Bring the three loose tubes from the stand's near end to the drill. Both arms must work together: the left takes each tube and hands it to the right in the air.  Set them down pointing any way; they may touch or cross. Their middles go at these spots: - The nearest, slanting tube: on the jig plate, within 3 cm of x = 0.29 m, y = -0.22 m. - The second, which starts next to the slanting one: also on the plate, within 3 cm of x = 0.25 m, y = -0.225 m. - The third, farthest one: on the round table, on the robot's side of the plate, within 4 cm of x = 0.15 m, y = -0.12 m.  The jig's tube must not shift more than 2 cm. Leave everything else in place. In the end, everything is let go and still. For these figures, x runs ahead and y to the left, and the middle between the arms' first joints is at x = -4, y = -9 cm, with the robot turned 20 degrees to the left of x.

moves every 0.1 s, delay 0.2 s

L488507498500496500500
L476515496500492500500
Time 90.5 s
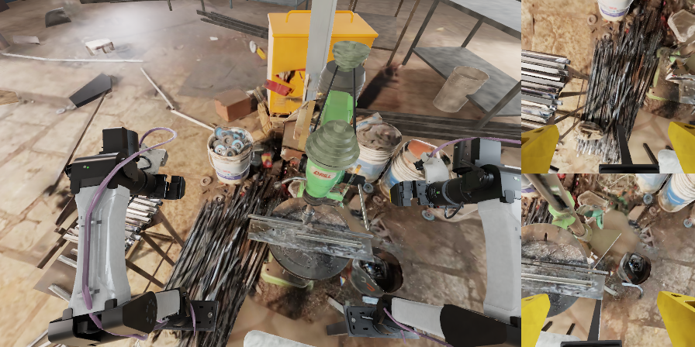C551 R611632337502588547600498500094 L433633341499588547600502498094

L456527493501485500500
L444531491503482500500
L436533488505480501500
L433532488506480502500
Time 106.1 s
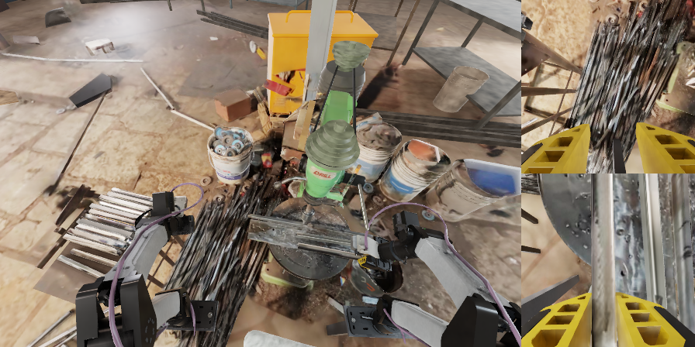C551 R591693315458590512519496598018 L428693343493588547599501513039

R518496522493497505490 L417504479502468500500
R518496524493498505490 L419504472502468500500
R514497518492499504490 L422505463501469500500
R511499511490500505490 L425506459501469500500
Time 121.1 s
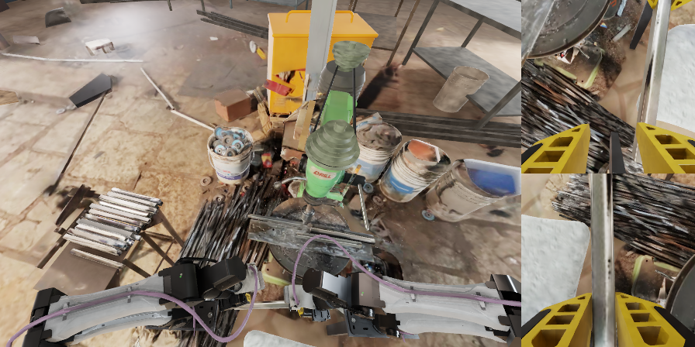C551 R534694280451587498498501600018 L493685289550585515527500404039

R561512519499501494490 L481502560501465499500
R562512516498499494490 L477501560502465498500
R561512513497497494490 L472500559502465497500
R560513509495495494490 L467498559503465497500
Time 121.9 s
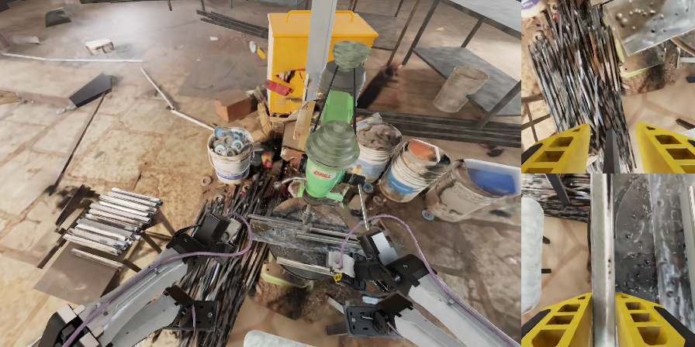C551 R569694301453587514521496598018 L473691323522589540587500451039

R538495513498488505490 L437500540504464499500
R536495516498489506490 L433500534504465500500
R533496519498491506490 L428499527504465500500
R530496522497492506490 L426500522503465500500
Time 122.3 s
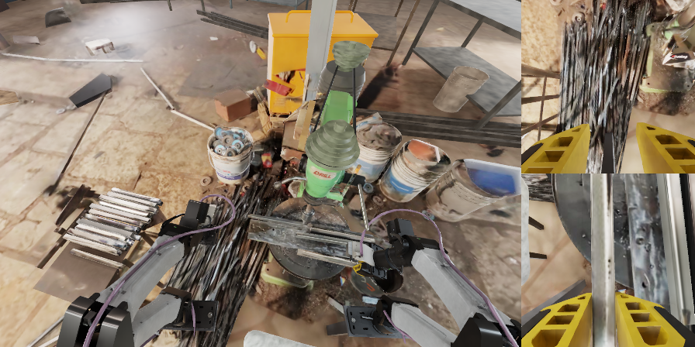C551 R587696310456589512522498597018 L454693336504589546599500490039

R522496520496494507490 L422500514503465500500
R517497517495495507490 L420501507503465501500
R505498503495496507490 L418501497503464501500
R496499492494497507490 L418501490503465502500
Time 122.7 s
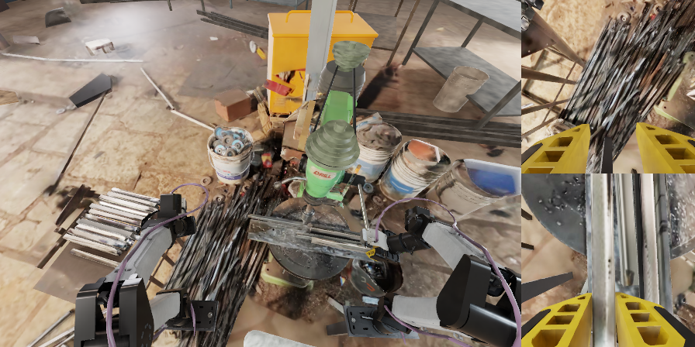C551 R600695320456589513519496598018 L433694341488589545597500525039

R489499484492498507490 L418501481503464502500
R488499483491499507490 L419502474502465502500
R488499483491499508490 L422502465502465502500
R488499483491500508490 L424503459502465502500
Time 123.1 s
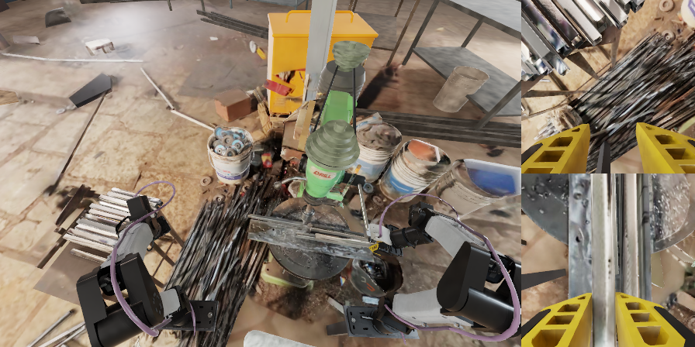C551 R604695325456589514516493598018 L403696336469588535576500565039

R488499484491500507490 L431503454501467502500
R490498486492500506490 L437503452501469502500
R492498489494500505490 L450501460501475502500
R494498492496500504490 L461501468501480502500
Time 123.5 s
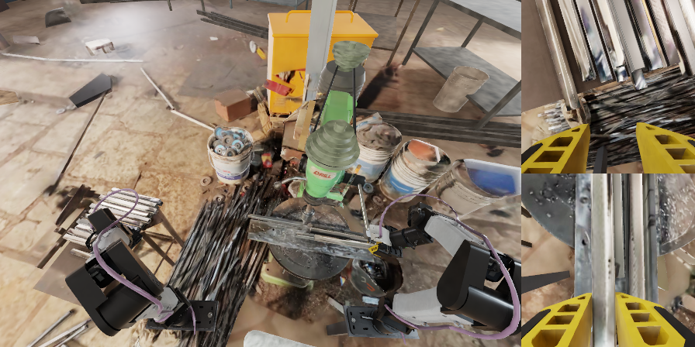C551 R603695324454588511516496599018 L380698321458588521546501589039

R497498495498500502490 L476500483501489501500
R499499498 L487500493500494501500
L493500498
L495500499
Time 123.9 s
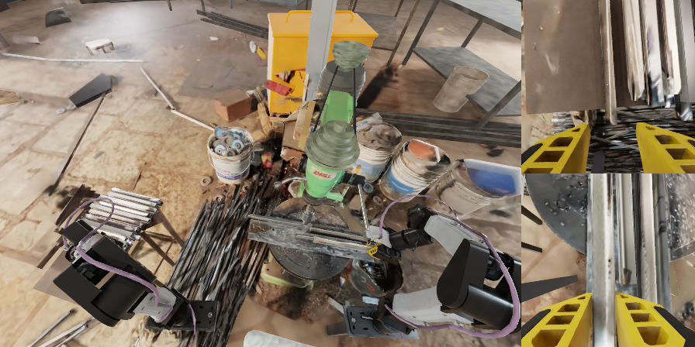C551 R601695321450586507516501599018 L369698312454588513528500596039

L496500499
L496500499
L496500499
L497500500
L498500499
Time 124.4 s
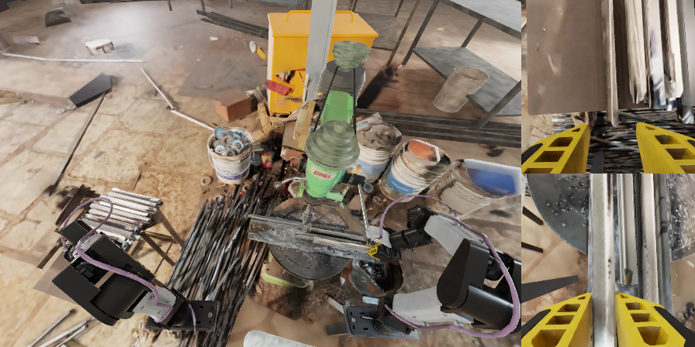C551 R601695321450586507516502599018 L368698312453588512527501596039

hold
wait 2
R502505498 L500514500
R503511496 L501528501
R503517496 L502543501
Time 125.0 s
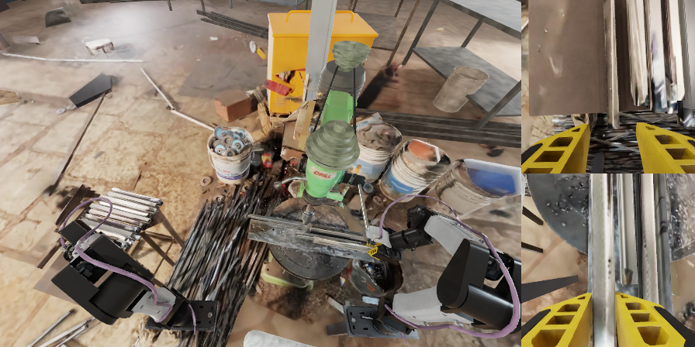C551 R601695321450586507516501599018 L367698312453587512526501597039

R501522494 L506553499
R499524494 L505543500
R499525496 L501530503
R499522497 L498518504503500504500
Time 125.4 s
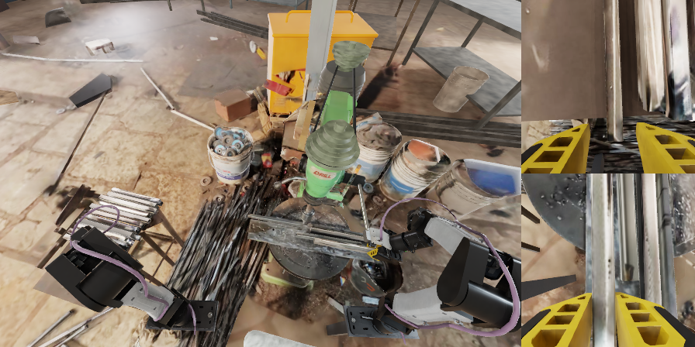C551 R602698321450586508516500599018 L368711311455589510525502597039

R499520497 L499517504502500503500
R499514497 L503514501
R499510496 L506510500
R499508495 L506505499
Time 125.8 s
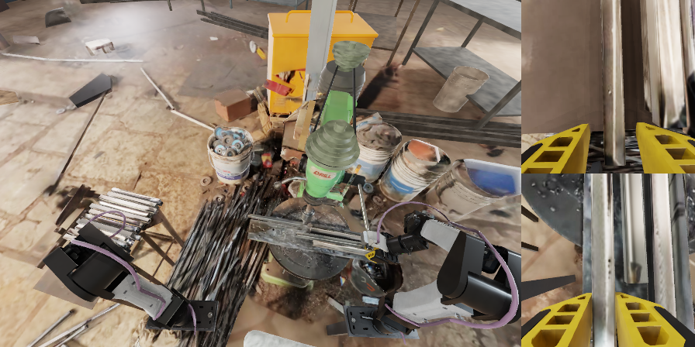C551 R602703321450586508516500599018 L366718312452587512525501597039

R498507494 L506504499
R498507493 L506504499
R497507493497500501490 L506504499
R497506494 L506504499
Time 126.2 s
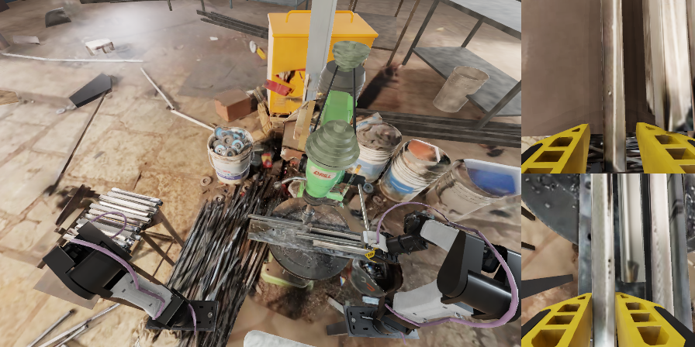C551 R602704321451587509516498599018 L366719312452587512525500597039

R499503497 L505504499
R500502498 L504502499
R500502498 L503501500
R500502498 L502501500
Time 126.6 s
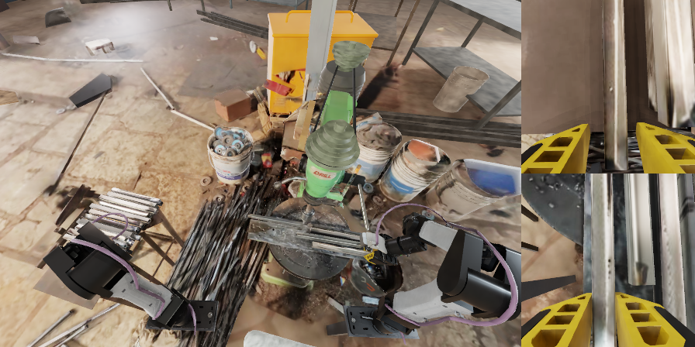C551 R601705320450586508516500599018 L367719312452587512524500597039

R500502498 L502501500
R500502498
R500502498
R500502498
R500501498
R500501498
R500502498
R500502498499500499514 L501501499500501500460
R500501499499500499508 L501501499500501500460
R500501499499500499507 L501500500500501500483
R502499502 L500500500500500500483
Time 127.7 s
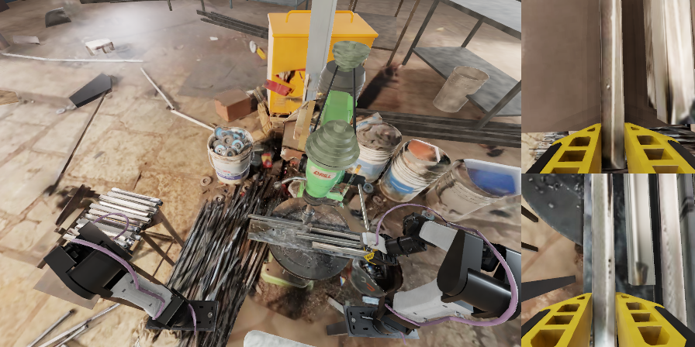C551 R601705320450586508516501599023 L368719312452587512525500597018

R502499501 L500500500500500500483
R502499501
R502499501
R502499501
R502499501
R502495501 L500486500
R502491501 L500472500
R502487501 L503447503500502500490
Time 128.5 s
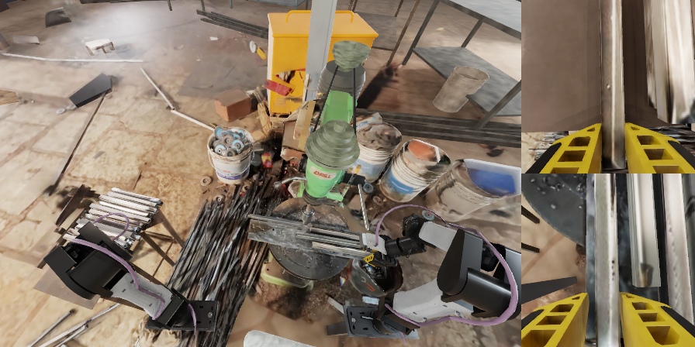C551 R601706319449586508517501599026 L368720312452587512525500597018

R501483503 L502426509501504501490
R499479503 L513424531503513504490
R498477502 L529435549503522504490
R489469494 L552459557501530501490
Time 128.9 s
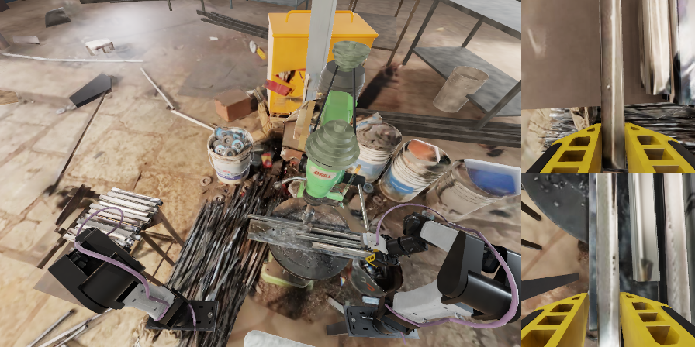C551 R602704319451587506517503599026 L371711310456589510526502597018

R481462487502499502500 L563475555500533499490
R467465473501498503516 L566481550501534500490
R456473462500498503516 L566481548504534502490
R445485455498497505508 L570484541505534503490
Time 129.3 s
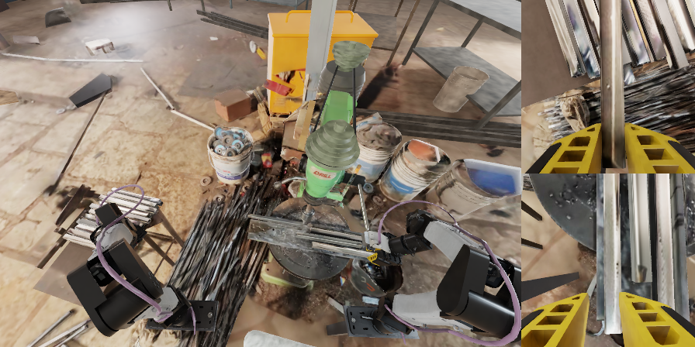C551 R600696317453588508516500599029 L389697328462589524556502583018

R441492455496498505500 L573487535505534502490
R440495461496499506500 L574488527505535502490
R440496466497501506500 L575488522506535501490
R439495469497503506500 L575487514506535501490
